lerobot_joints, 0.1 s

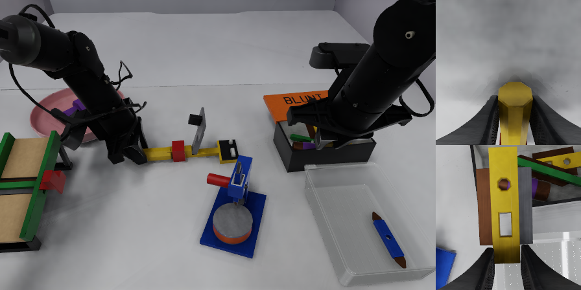R joints 22 93 -54 -12 36 29, 339 -206 121, 36 4 -93, 0 -100 -4, 21. L joints -13 133 -93 -23 50 -96, 428 117 19, 2 -31 -95, 100 6 1, 25. Camera -2 -16 427, 74 -4 -67, -5 -100 0
{"right_j1.pos": 21.6, "right_j2.pos": 92.9, "right_j3.pos": -54.3, "right_j4.pos": -11.7, "right_j5.pos": 35.9, "right_j6.pos": 28.8, "right_grip.pos": 22, "left_j1.pos": -13.5, "left_j2.pos": 132.8, "left_j3.pos": -93.1, "left_j4.pos": -22.5, "left_j5.pos": 50.0, "left_j6.pos": -95.5, "left_grip.pos": 25}

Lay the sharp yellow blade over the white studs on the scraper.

{"right_j1.pos": 25.5, "right_j2.pos": 99.0, "right_j3.pos": -61.5, "right_j4.pos": -12.3, "right_j5.pos": 38.5, "right_j6.pos": 31.5, "right_grip.pos": 0, "left_j1.pos": -13.5, "left_j2.pos": 132.8, "left_j3.pos": -93.1, "left_j4.pos": -22.5, "left_j5.pos": 50.0, "left_j6.pos": -95.5, "left_grip.pos": 0}
